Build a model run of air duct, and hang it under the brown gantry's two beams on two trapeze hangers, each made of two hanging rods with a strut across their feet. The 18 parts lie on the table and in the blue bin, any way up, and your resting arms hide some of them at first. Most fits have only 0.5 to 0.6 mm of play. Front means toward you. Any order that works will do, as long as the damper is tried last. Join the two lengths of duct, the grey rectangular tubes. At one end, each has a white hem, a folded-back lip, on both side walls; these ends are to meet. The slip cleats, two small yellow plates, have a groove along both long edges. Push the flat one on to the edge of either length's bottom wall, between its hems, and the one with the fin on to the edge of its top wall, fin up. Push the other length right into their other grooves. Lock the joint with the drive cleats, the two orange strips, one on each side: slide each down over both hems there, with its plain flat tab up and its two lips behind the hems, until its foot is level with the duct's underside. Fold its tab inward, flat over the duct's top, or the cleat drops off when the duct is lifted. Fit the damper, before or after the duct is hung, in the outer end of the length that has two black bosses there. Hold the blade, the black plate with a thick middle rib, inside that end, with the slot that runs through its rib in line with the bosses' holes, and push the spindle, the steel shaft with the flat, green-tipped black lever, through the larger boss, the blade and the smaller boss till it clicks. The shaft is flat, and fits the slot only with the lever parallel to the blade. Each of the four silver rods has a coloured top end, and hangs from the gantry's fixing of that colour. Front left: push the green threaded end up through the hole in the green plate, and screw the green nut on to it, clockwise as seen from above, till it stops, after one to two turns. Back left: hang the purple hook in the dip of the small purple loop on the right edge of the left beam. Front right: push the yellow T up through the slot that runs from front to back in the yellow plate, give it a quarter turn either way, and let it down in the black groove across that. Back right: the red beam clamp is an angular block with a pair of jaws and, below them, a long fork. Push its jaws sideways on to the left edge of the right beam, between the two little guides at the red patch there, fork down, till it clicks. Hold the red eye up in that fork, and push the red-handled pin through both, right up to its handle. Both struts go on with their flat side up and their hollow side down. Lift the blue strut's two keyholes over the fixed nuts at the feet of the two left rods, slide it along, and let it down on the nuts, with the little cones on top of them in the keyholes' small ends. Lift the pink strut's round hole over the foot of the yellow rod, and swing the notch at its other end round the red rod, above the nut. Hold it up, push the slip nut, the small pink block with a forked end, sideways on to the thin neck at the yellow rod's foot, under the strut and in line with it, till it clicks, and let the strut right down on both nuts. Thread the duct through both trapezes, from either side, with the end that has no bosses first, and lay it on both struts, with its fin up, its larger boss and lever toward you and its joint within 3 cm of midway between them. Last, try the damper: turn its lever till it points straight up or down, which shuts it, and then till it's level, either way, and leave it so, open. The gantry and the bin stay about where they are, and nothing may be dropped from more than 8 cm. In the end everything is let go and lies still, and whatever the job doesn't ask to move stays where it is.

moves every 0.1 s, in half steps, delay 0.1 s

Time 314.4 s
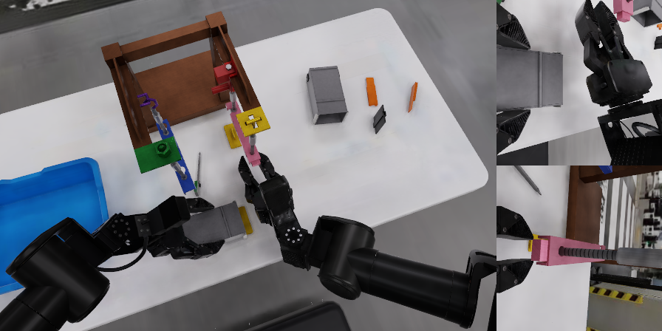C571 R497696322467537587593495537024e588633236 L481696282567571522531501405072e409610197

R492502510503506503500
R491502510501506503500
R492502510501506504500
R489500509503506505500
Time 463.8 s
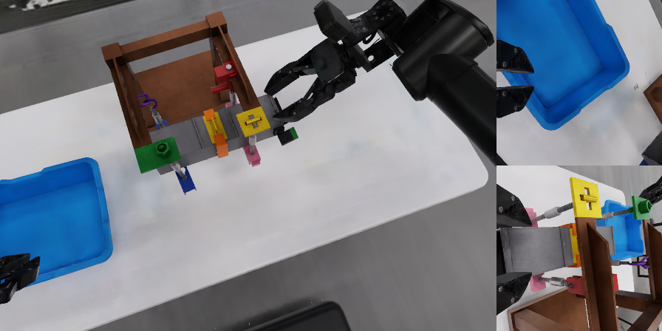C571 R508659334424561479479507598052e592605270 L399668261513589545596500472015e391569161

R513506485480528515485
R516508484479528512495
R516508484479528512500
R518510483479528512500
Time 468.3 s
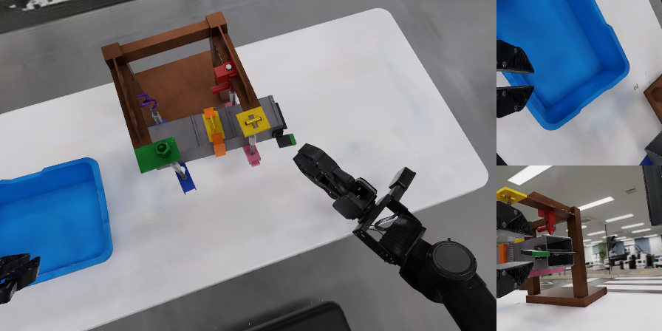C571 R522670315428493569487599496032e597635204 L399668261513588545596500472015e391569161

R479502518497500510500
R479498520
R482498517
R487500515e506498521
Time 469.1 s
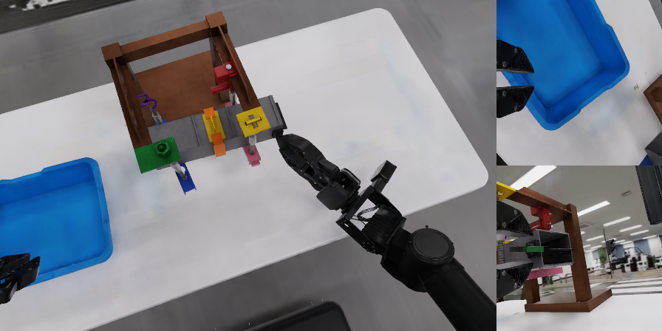C571 R515670321428490569481598494032e595636212 L399668261513588545596500472015e391569161

R492502510
R492500510
R496502505500500500469e510496509
R499502502500500500469e512496508
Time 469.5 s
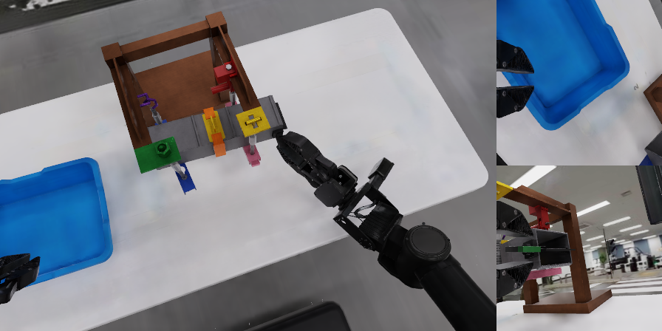C571 R514670322428490569480598494026e594636213 L399668261513588545596500472015e391569161

R500502500501500498480
R500502500500500500495
R500500500500500500494
R502502501500500500494
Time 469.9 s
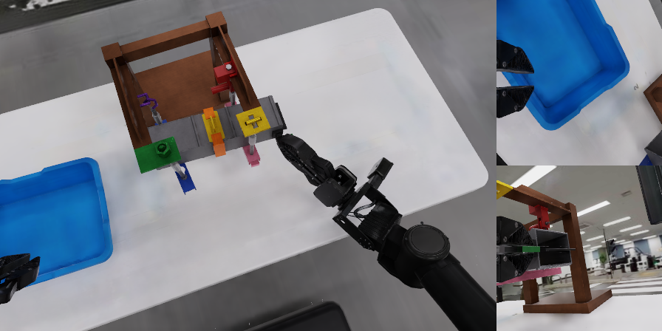C571 R514670322428490569481598494007e596635214 L399668261513588545596500472015e391569161

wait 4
R500500500501500492494
R500500500502500486494
R501496498507500477494
R503496499511500468494
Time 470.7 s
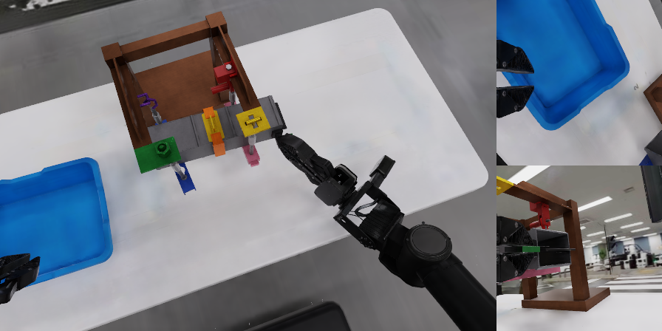C571 R514670322427495569488599495007e597635213 L399668261513588545596500472015e391569161

R503494499512500464494
R501496498512500462494
R501494498510500463494
R499494497510500463494
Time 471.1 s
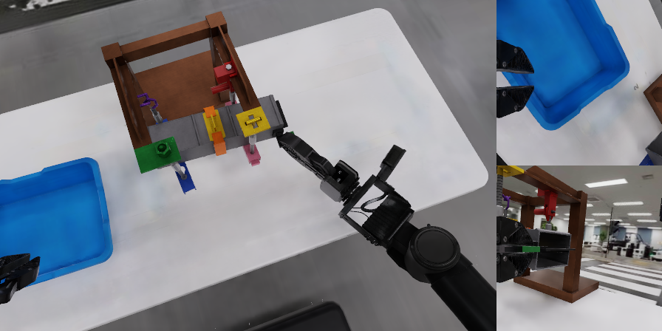C571 R514670323428509569516599504007e601633210 L399668261513588545596500472015e391569161

R499494497512500464494
R497494495512500464494
R497494497512500464494
R497494497512500464494
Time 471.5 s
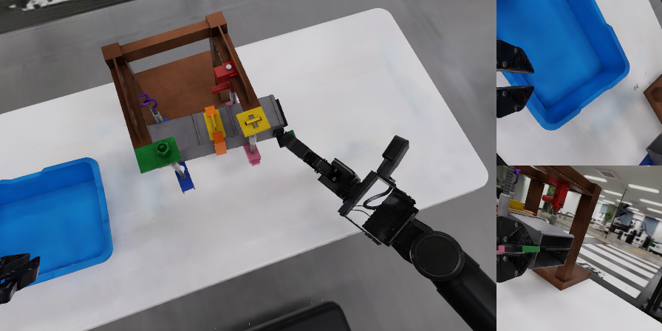C571 R514670323433523571543590512007e604632209 L399668261513588545596500472015e391569161

R497494497510500463494
R497494497509498465494
R497494497511498466494
R495494496512498464494
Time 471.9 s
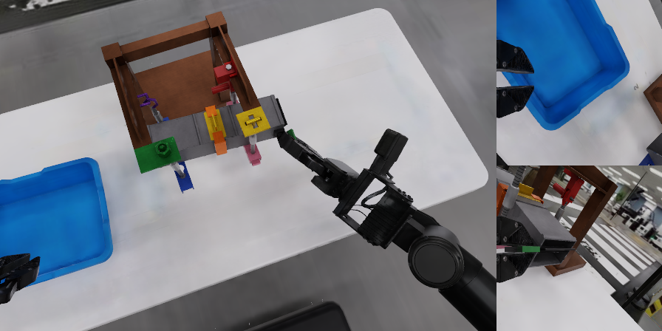C571 R515669323441535573566573518007e607631211 L399668261513588545596500472015e391569161

R493494496510498463494
R492494498510498463494
R492496498512500464494
R492496498512500464494
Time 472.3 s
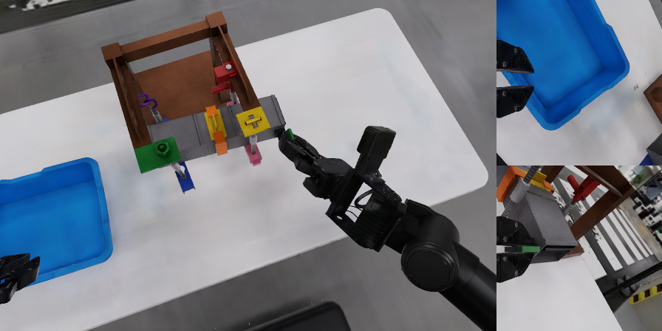C571 R515669322452544576583551523007e607630215 L399668261513588545596500472015e391569161

R490496497510498463494
R492494498512498464494
R492494498512498464494
R490496497510498463494
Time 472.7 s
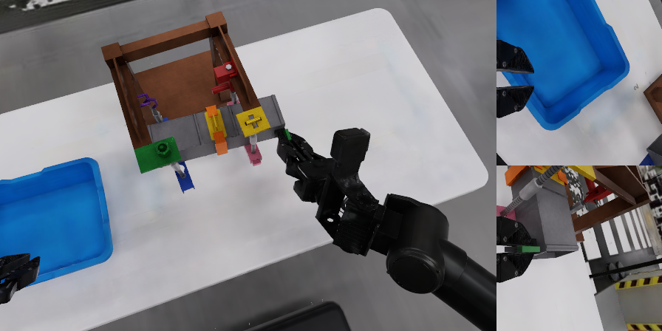C571 R514669322466549580594523526007e605631220 L399668261513588545596500472015e391569161

R492494499510498463494
R490494499512498464494
R490496499507498479494
R490498497
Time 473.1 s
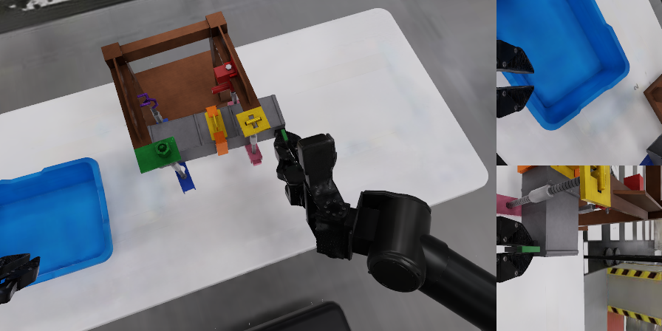C571 R514669322478550584596497527007e602631226 L399668261513588545596500472015e391569161

hold
hold
hold
hold
R502498501500500506494
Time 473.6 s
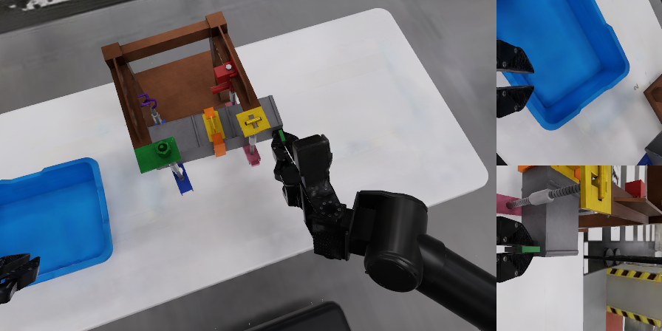C571 R513669322478550584596496527007e601631226 L399668261513588545596500472015e391569161

R502498501498500512494
R504500501493500523494
R506500502490500530494
R510500503491502533494
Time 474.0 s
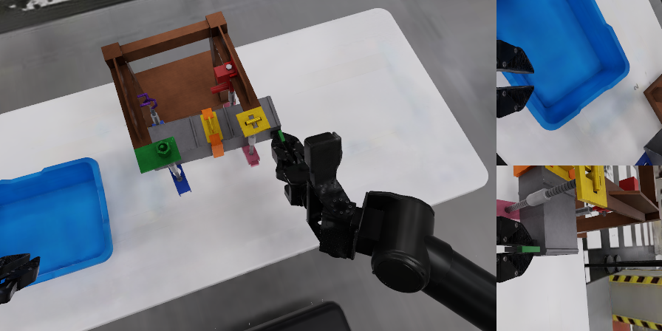C571 R512668322471550581595509528007e603631224 L399668261513588545596500472015e391569161

R510500503491502535494
R510502503489502534494
R511502506491502533494
R511502506491502535494
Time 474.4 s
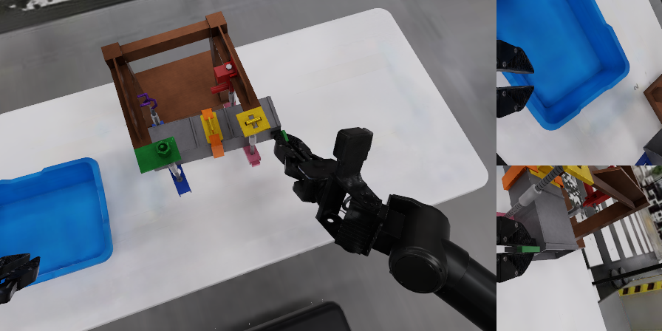C571 R513668322458547578590536526007e606630218 L399668261513588545596500472015e391569161

R510504503489502534494
R510502503489502534494
R508502502491502535494
R509504505491502535494
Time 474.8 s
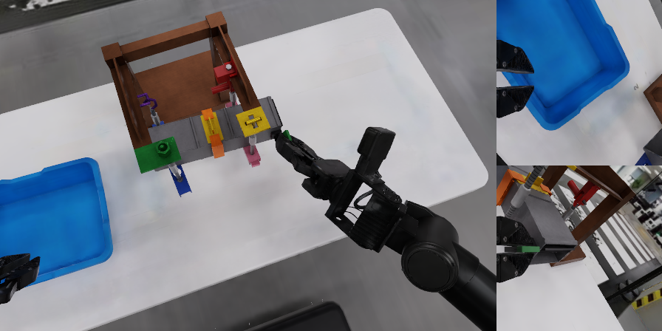C571 R513669322447541574577560523007e607630214 L399668261513588545596500472015e391569161

R507504504489502534494
R509504505489502532494
R507504504491502535494
R507504504491502535494
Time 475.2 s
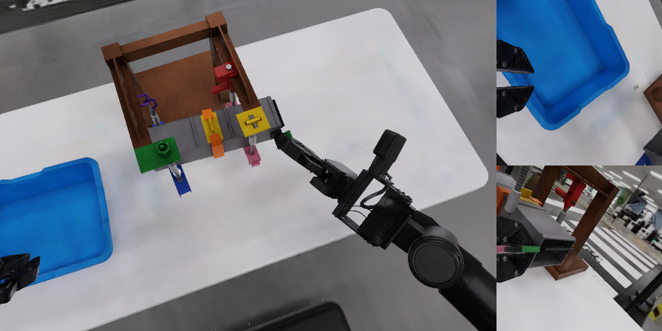C571 R513669322437531571558579517007e606631211 L399668261513588545596500472015e391569161

R508504502489502534494
R507504504489502532494
R505506504489502532494
R503506503491500535494
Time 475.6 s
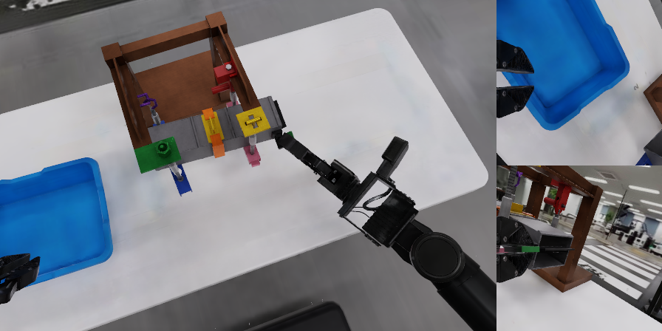C571 R514669322431519570536593510007e604632209 L399668261513588545596500472015e391569161

R505504504491500535494
R505506504489502532494
R503506503489502532494
R501504503492500525494
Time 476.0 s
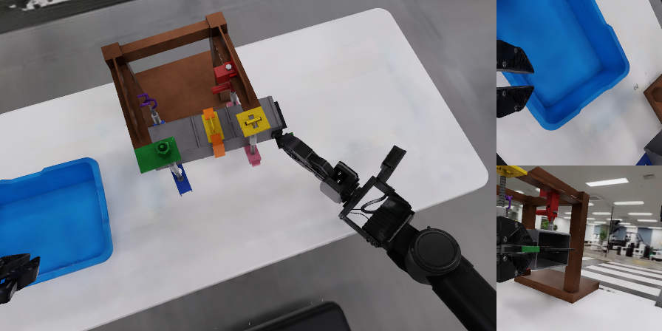C571 R514670322428506569510599503007e601633210 L399668261513588545596500472015e391569161

R503504503495500515494
R503502503498500506494
R503502503
hold
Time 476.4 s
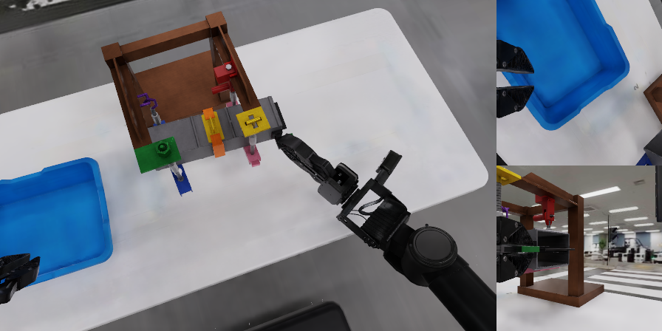C571 R514670322427501569501600499007e599634211 L399668261513588545596500472015e391569161

hold
R502500501500502500518
R502500501500502500518
R500500500500500500515
R500498500500500500506
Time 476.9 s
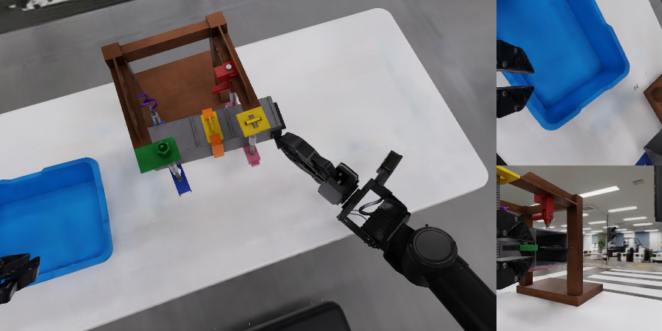C571 R514670322428501569501600499020e599634211 L399668261513588545596500472015e391569161

hold
hold
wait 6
R506500494
R513500487
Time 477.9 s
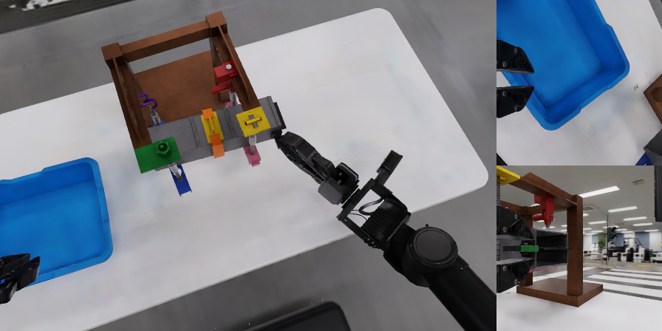C571 R514670322428501569501600499024e600634210 L399668261513588545596500472015e391569161

R527502475
R536500468
R543502457
R547500452
